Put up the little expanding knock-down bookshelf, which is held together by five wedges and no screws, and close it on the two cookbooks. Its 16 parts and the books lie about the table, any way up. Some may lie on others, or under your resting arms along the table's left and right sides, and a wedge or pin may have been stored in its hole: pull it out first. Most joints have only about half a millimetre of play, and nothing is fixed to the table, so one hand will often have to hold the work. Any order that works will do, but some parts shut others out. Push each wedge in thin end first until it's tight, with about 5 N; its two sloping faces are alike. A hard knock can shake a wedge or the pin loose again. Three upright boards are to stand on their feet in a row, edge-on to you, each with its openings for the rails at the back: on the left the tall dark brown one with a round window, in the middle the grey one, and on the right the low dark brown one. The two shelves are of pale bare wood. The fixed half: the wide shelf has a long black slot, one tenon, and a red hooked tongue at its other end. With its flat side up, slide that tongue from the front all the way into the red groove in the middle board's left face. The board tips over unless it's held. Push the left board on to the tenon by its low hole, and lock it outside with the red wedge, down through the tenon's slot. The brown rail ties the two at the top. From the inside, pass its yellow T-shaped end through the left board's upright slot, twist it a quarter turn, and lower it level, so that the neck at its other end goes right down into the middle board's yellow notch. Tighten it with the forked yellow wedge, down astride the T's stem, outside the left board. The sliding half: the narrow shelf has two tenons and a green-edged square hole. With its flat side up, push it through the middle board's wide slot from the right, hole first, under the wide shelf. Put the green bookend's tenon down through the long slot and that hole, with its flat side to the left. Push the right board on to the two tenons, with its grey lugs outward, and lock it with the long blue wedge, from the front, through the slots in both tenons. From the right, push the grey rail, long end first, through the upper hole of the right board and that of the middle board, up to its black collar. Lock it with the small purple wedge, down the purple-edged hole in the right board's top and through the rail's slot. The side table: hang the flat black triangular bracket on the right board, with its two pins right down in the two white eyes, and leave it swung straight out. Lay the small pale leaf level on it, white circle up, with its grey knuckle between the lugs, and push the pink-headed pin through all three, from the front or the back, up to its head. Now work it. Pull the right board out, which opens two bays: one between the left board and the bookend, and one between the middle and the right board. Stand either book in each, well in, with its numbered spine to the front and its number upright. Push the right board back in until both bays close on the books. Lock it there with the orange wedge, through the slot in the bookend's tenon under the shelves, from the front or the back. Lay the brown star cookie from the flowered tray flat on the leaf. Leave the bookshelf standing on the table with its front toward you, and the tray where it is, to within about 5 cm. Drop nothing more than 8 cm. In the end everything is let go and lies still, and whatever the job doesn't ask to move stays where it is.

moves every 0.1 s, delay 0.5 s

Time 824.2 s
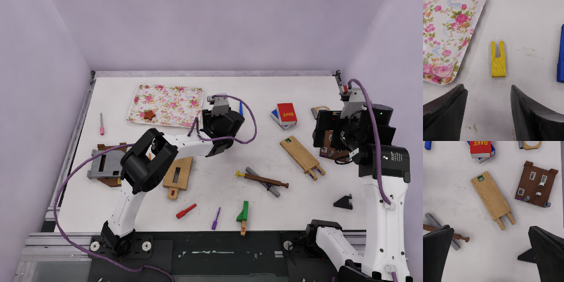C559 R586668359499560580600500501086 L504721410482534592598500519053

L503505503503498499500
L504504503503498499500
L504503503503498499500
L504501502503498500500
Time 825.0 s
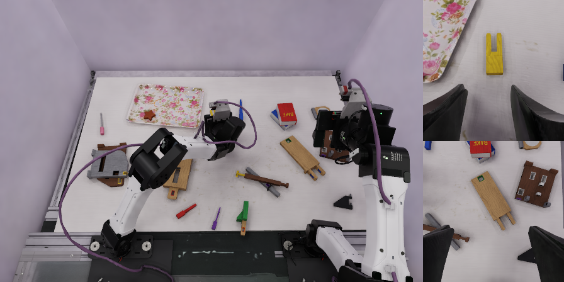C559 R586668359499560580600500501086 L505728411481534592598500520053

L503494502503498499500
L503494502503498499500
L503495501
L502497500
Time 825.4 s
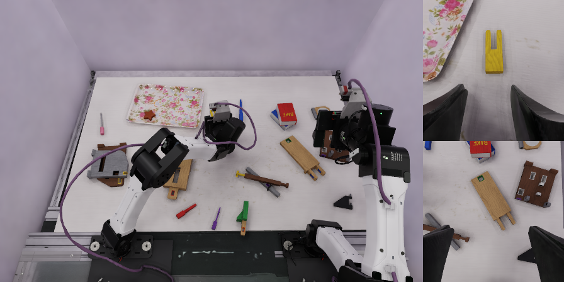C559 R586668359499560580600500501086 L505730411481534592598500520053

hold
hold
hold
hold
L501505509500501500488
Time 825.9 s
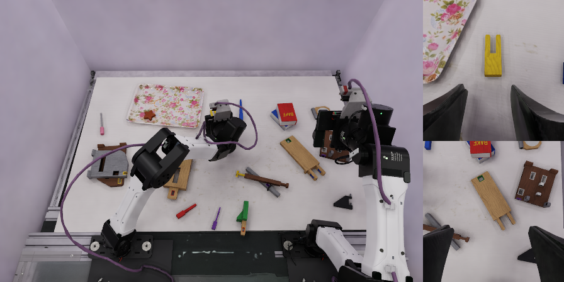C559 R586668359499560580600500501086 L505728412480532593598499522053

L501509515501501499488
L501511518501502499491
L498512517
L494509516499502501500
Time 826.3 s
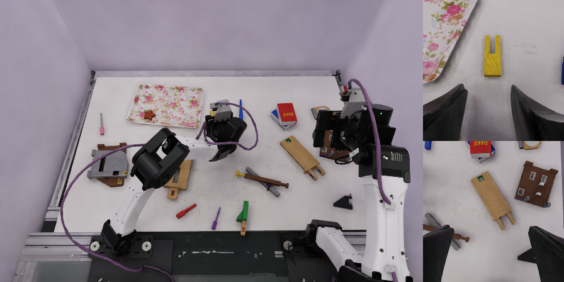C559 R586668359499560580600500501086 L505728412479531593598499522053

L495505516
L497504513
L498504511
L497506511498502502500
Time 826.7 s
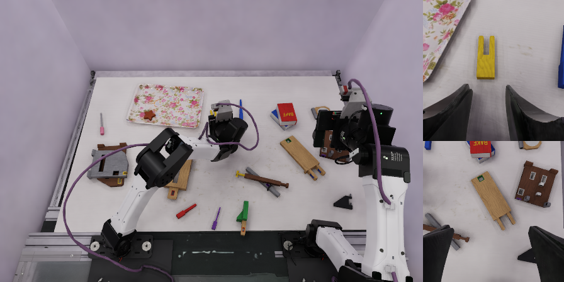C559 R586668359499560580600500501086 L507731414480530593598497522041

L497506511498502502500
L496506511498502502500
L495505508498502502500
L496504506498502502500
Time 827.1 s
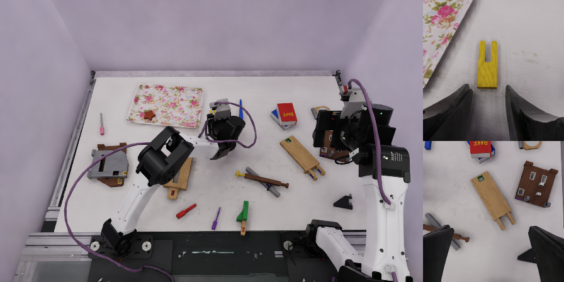C559 R586668359499560580600500501086 L506732418479530593597497523041

L497502505498503501500
L498501504498503501500
L498501504498503501500
L497501504499502501500
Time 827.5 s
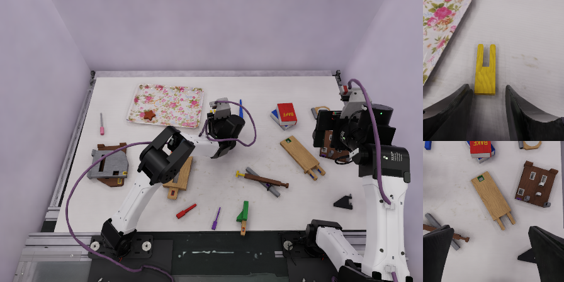C559 R586668359499560580600500501086 L505734420479530593597497523041

L497501503
L498500502
hold
hold
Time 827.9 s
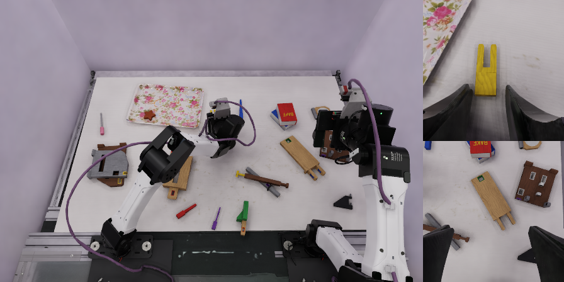C559 R586668359499560580600500501086 L505734420479530593597497523041

hold
hold
hold
L500501499500500501460
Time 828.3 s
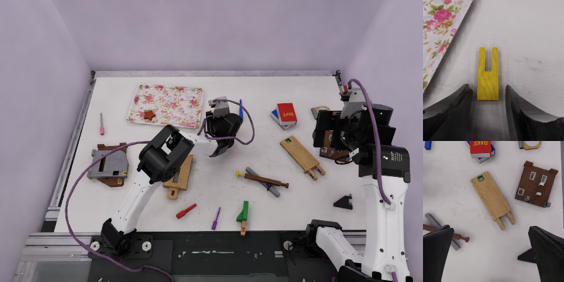C559 R586668359499560580600500501086 L505734421480530593598498522041

L500501499500500501460
L500501499500500501474
L500501499499500500478
L500501498499500500478
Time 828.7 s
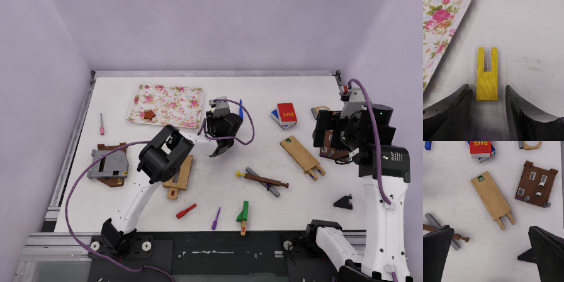C559 R586668359499560580600500501086 L505734421480530593598498521041

L500501499499500500478
hold
hold
hold
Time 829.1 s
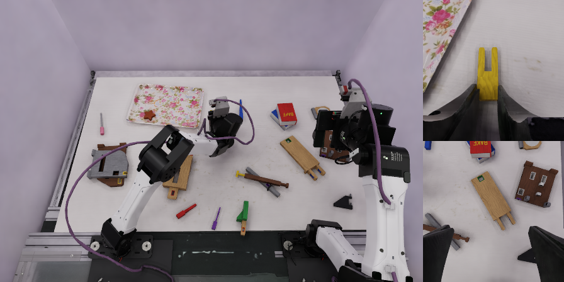C559 R586668359499560580600500501086 L505734421480530593598499521023

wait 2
L498490499499500501490
L496480498497500503490
L483463498498497502490
L470447498499494500490
L460443498502492497490
L451448496504489495490
L450463493503489496490
L450480489502489498490
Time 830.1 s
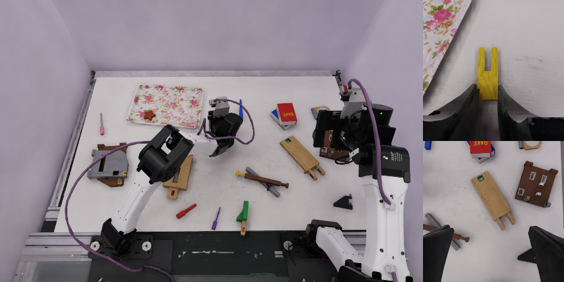C559 R586668359499560580600500501086 L504734421480532593598501521023

L450487486501489499490
L449487484502488499490
L449483484503488498490
L449482483505487497490
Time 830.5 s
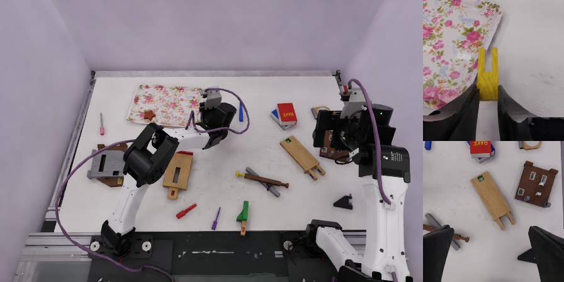C559 R586668359499560580600500501086 L494720420475532591596500527023

L450483483505488497490
L450487481505488498490
L451489480505488498490
L453490480506488498490
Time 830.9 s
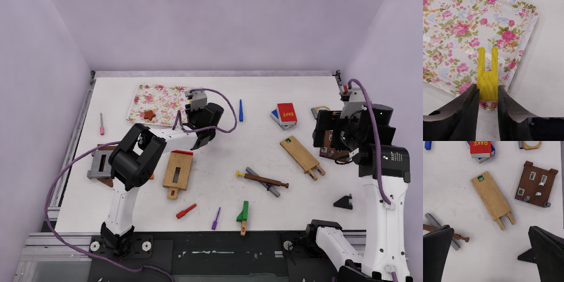C559 R586668359499560580600500501086 L481719415468535588594501534023

L455491480507487497490
L455492480508487497490
L457494480508488497490
L459499479507488497490
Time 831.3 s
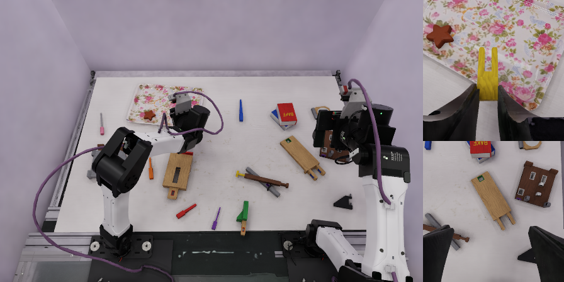C559 R586668359499560580600500501086 L467718409460536585591501542023

L462503480507489498490
L466505482506490498490
L472503486506491498490
L479503490506493499490
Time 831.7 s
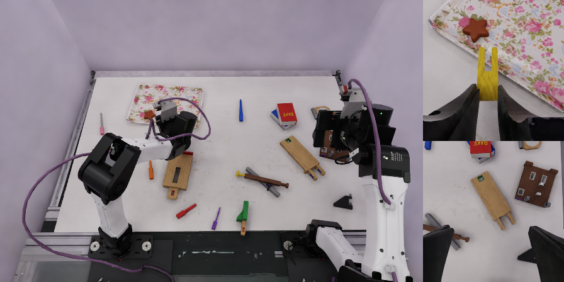C559 R586668359499560580600500501086 L455719401453536581587501550023

L485502494507494499490
L487504495506495499490
L488504496505495500490
L488504497505495500490
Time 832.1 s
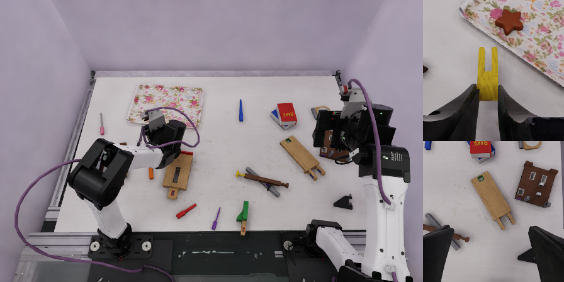C559 R586668359499560580600500501086 L445724394448536577583501556023

L489506497504495500490
L489508496503495501490
L488509495502495501490
L488509495502495501490
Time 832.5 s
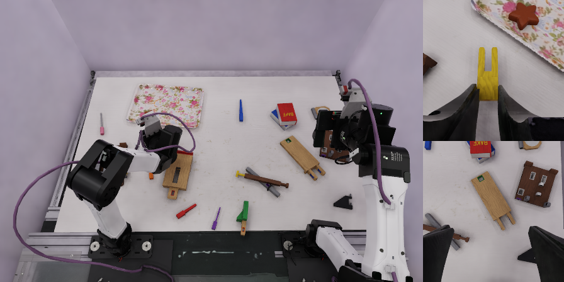C559 R586668359499560580600500501086 L441727391446536577582500558023

L489506496502495501490
L490504497502495501490
L491501498503495501490
L491501498503496501490
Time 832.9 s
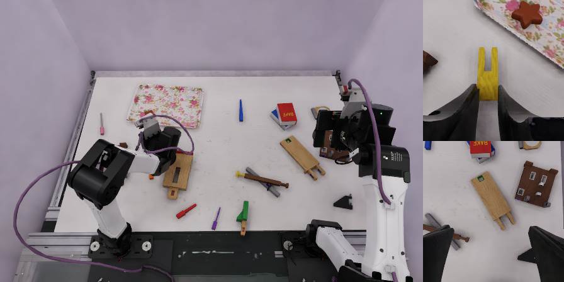C559 R586668359499560580600500501086 L441728391446535577582499558023

L491501498503496501490
L491501498502496501490
L492501498501496501490
L495500499501497501490
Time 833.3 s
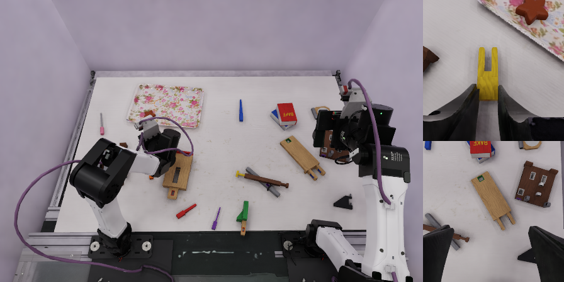C559 R586668359499560580600500501086 L440730390446535576581499558023

L498499499
hold
hold
hold
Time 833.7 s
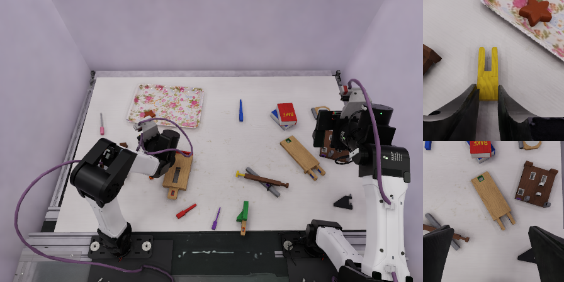C559 R586668359499560580600500501086 L439730390444534575580499560023

hold
L501505500
L501508501500501499490
L502511501
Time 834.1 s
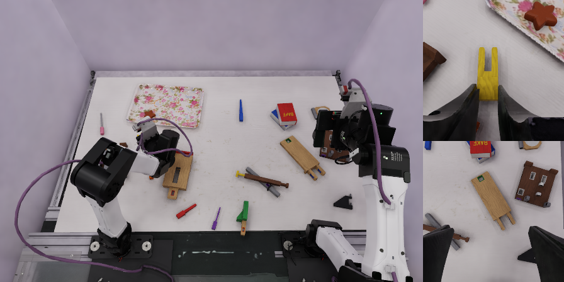C559 R586668359499560580600500501086 L438730390442533574579499562024

L502511501
L502507502
L502506502
L502507501
L502508500
L501506500
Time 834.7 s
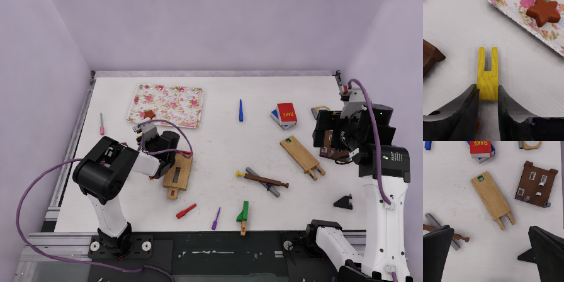C559 R586668359499560580600500501086 L438733390442533574578499562024

L502503501
L502504500
L502504500
L502504500
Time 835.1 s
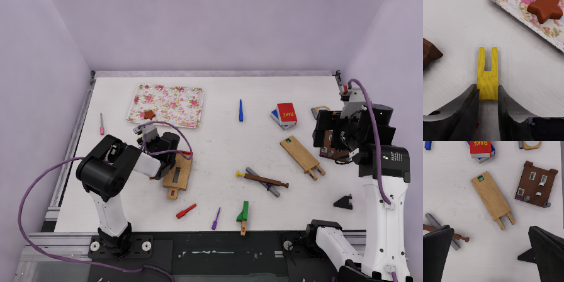C559 R586668359499560580600500501086 L437735390442533574578499562023

L502503500
L502504500
L502503500
L502503500
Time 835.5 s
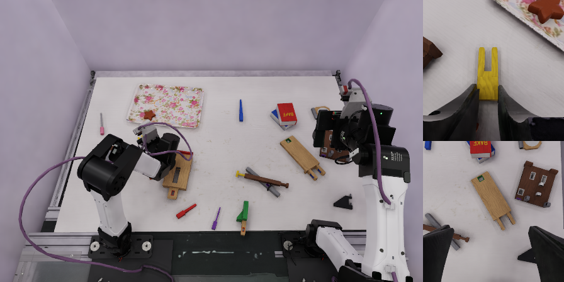C559 R586668359499560580600500501086 L437734390442532574578498562023

L502503499
L502503499
L501503499
L501503499
L501503499
L501503499
L500503498498500501525
L499504498498500501525
L501502494497500501523
L500499488496498503500
L502496484496498503500
L504491481497498503500
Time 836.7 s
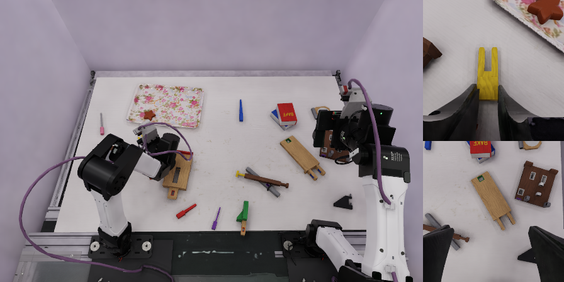C559 R586668359499560580600500501086 L438735390442532575578497562024

L510483478498499503500
L514476478500499502500
L511469475495499504500
L505463475491499506500
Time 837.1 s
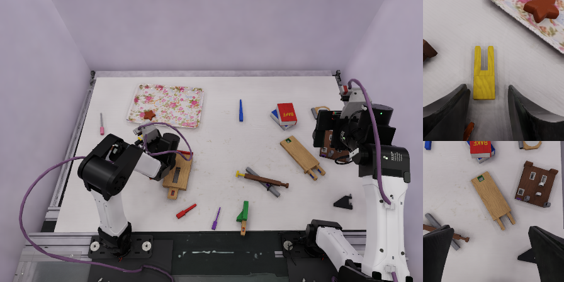C559 R586668359499560580600500501086 L439735390443533575579496562047

L499459489488499506500
L498457501487501504500
L495461509486502503500
L491465511485503502500
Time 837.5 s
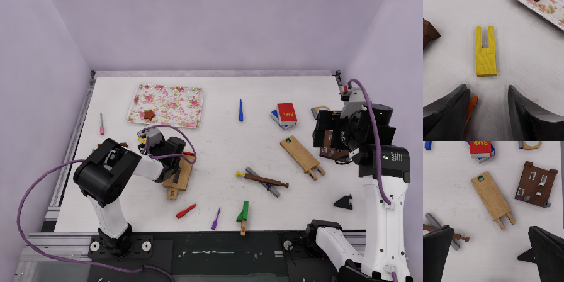C559 R586668359499560580600500501086 L443735383445538575581501559047

L486466510485504502500
L485465510485505501500
L483464509486506500500
L481463509486506500500
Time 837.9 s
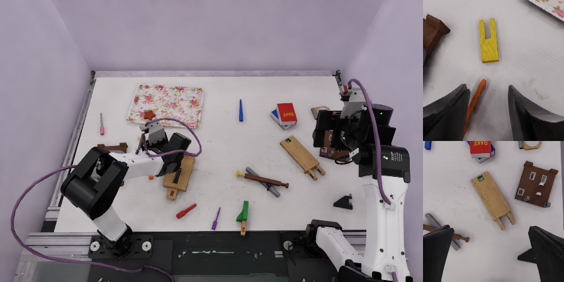C559 R586668359499560580600500501086 L446727380447547570582510556047

L479463507486507499500
L478464506486508499500
L475465504486509498500
L472467501485509498500
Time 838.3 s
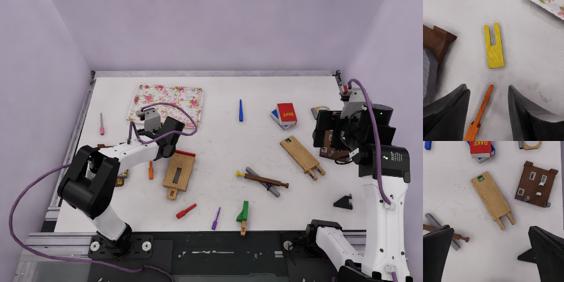C559 R586668359499560580600500501086 L442722383449562560584519551047

L468468497483511497500
L465470495482512496500
L461474490481513495500
L459479487481514494500
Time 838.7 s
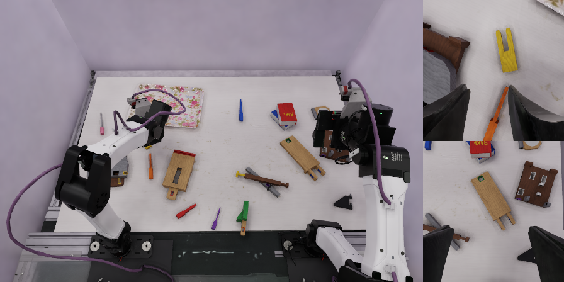C559 R586668359499560580600500501086 L436718384454572551586523545047

L470483489485512496500
L470486488487513495500
L469488487488514494500
L472488491491512496500
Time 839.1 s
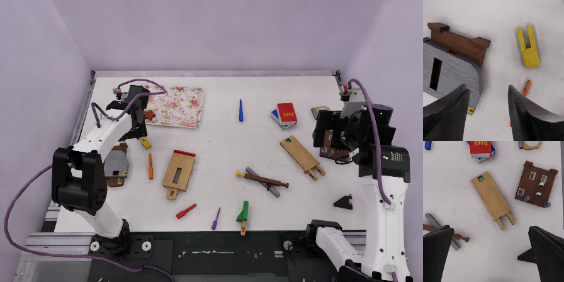C559 R586668359499560580600500501086 L426712383462584540590523537047

L466491489491511495500
L467495488492513494500
L473495491494512494500
L471500490495511495500
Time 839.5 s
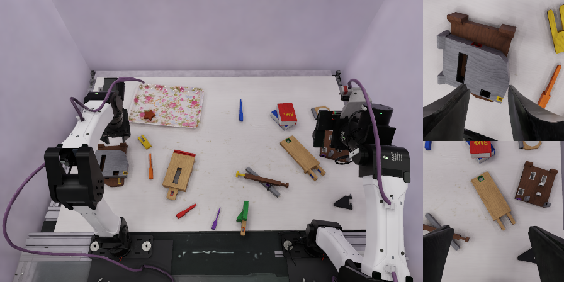C559 R586668359499560580600500501086 L416711378473593526594520526047

L476502493496510496500
L478504494497510496500
L480502496498508498500
L486502497499508499500
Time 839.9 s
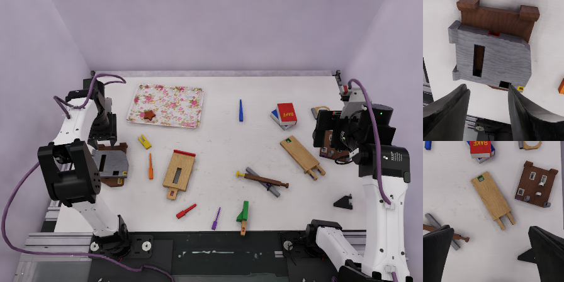C559 R586668359499560580600500501086 L407713372484597515597514519047

L491503499499508500500
L493505498499508500500
L493506497499507500500
L493506496499506500500
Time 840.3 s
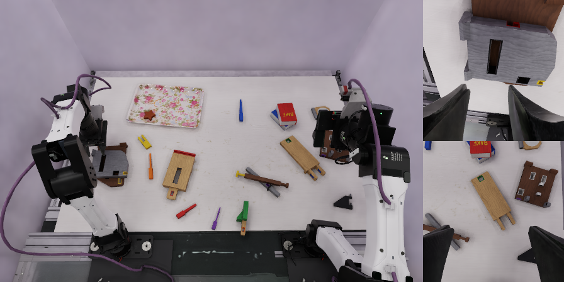C559 R586668359499560580600500501086 L400717367493599508599506513047

L492505499500506501500
L492505500500506501500
L492505500500505501500
L492504501501505501500
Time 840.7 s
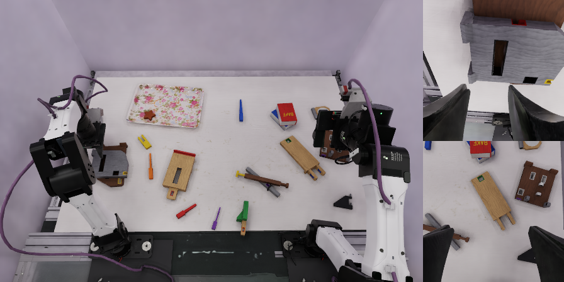C559 R586668359499560580600500501086 L399720366497600505600503509047

L492500502501504502500
L493498503502504503500
L493496503502503503500
L493496503503503503500
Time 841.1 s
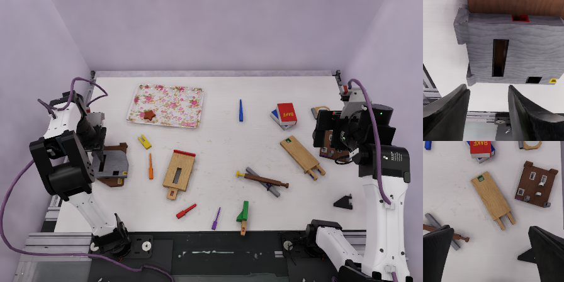C559 R586668359499560580600500501086 L399722365499600503600501506047

L493496503502503503500
L494496503502503503500
L495496502502502503500
L496496502502501503500
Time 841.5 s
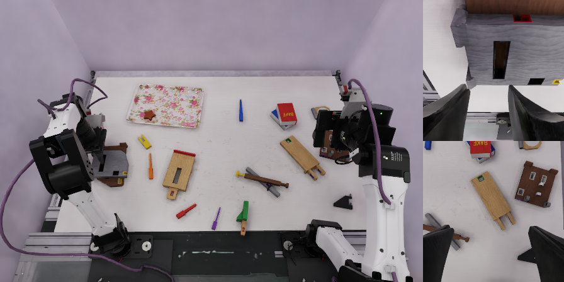C559 R586668359499560580600500501086 L399723364500600502600500505047

L496496501
L497496500
L498496500
L499496499
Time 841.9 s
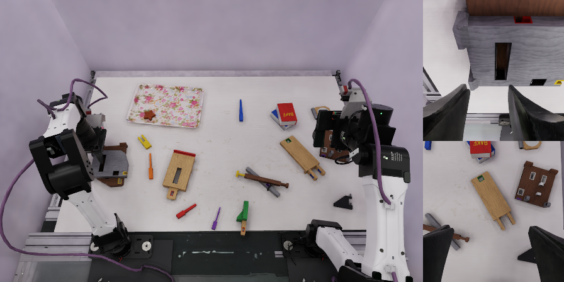C559 R586668359499560580600500501086 L398723365500600503600500502047

L500497499
hold
hold
hold
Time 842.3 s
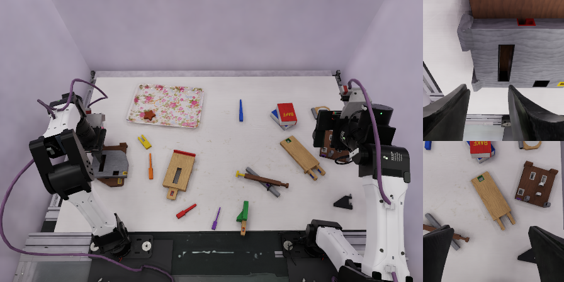C559 R586668359499560580600500501086 L397723365498600503600502502047

hold
hold
hold
L500508503501499498490
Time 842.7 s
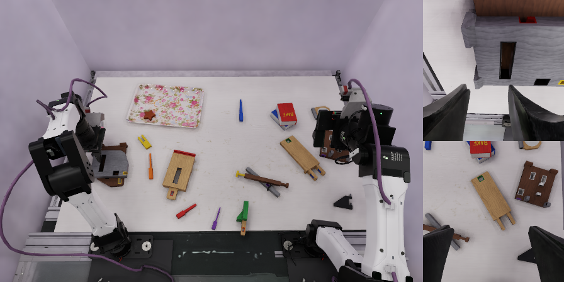C559 R586668359499560580600500501086 L397722365497600505600503502047

L499514506503500498490
L499514507503500498492
L500517506502500497500
L501517507502500497500
L502516505501500496500
L503517503500501496500
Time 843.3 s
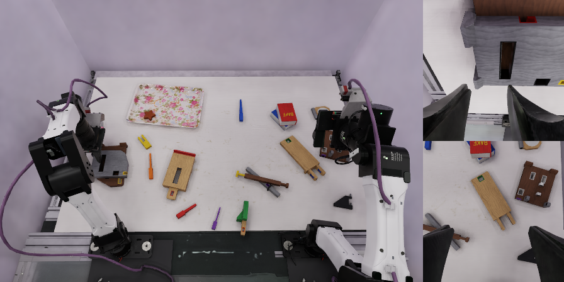C559 R586668359499560580600500501086 L397723365497600504600503502041

L503516503499501497500
L503518502499501497500
L504518502499501497500
L504519502499501497500
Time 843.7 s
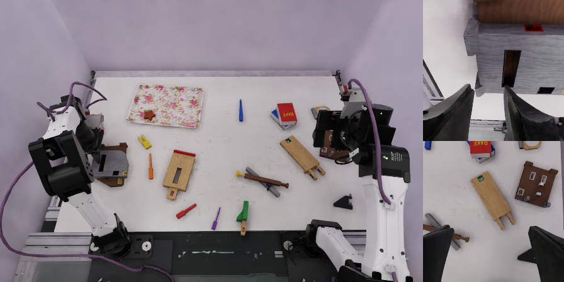C559 R586668359499560580600500501086 L396726365497600507600503503037

L504518502498501497500
L503515503499501497500
L503513503499501497500
L503510503499501497500
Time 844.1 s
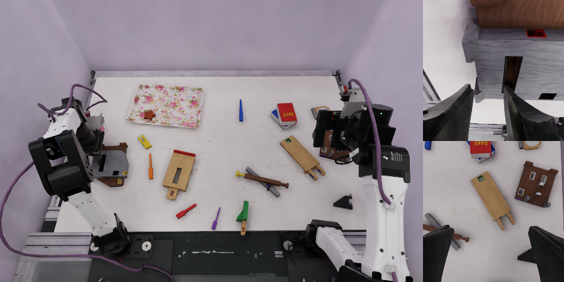C559 R586668359499560580600500501086 L396728365497600507600503504037

L503509502499501497500
L503509502499501497500
L503508502499501497500
L503507502499501497500
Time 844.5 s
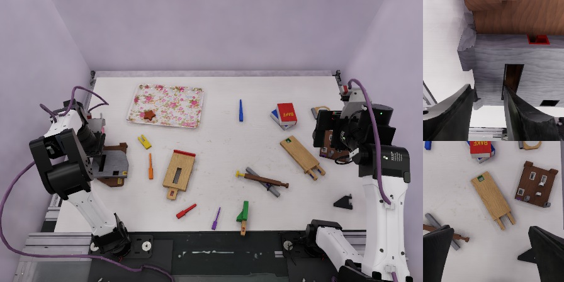C559 R586668359499560580600500501086 L396731365498600506600502504037

L502504501
L501501502
L500499502
L500498501
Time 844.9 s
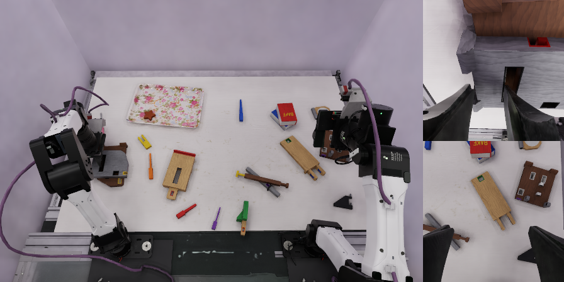C559 R586668359499560580600500501086 L396732365498600506600502504037

hold
hold
hold
hold
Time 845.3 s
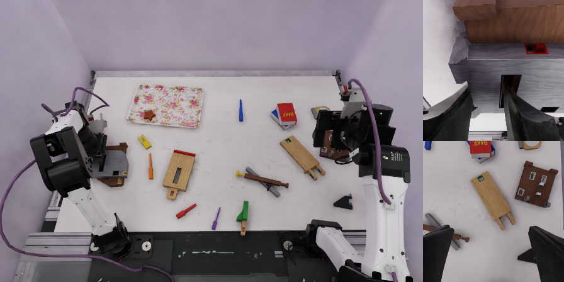C559 R586668359499560580600500501086 L397733365501600505600499503037

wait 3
L499499501500500500464
L499499501500500500464
L500499501500500500470
L500499501500500500470
L500499501500500500470
hold
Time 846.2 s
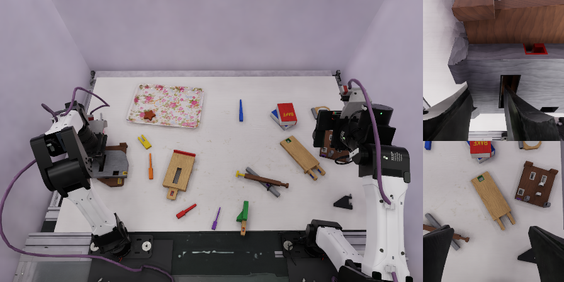C559 R586668359499560580600500501086 L397733365501600505600499503034

hold
hold
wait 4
R498490505500495495460
R496480510501490489460
